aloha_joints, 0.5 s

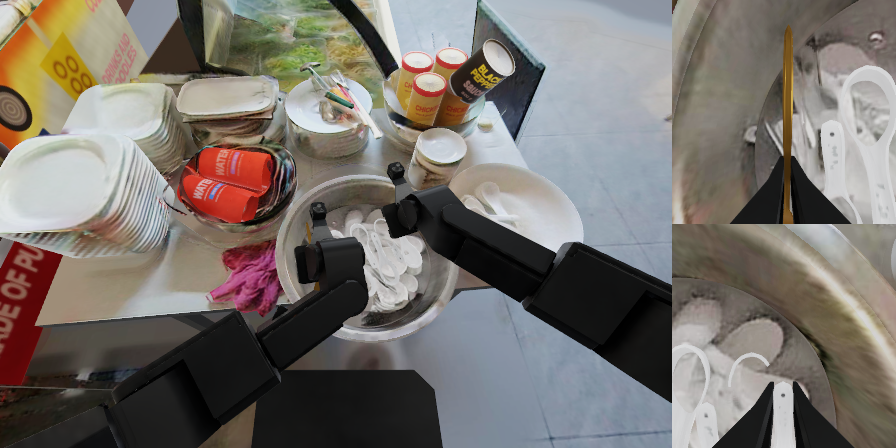R joints -28 23 59 -84 -41 -28 58, 554 -103 67, 36 14 -92, 34 -94 -1, 14. L joints 14 -5 -56 83 -10 67 -89, 457 73 66, 32 27 -91, 23 -95 -20, 4. Torso joints 0. Base. Camera 220 28 638, 50 0 -87, 0 -100 -1
[0.243, -0.082, -0.981, 1.452, -0.172, 1.163, -1.559, 0.04, -0.494, 0.397, 1.031, -1.462, -0.715, -0.491, 1.013, 0.14, 0.000, 0.000, 0.000, 0.000]

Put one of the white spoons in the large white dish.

[-0.025, 0.134, -0.536, 1.844, -0.621, 0.622, -1.556, 0.00, -0.581, 0.544, 0.947, -1.727, -0.746, -0.598, 1.244, 0.00, 0.000, 0.000, 0.000, 0.000]
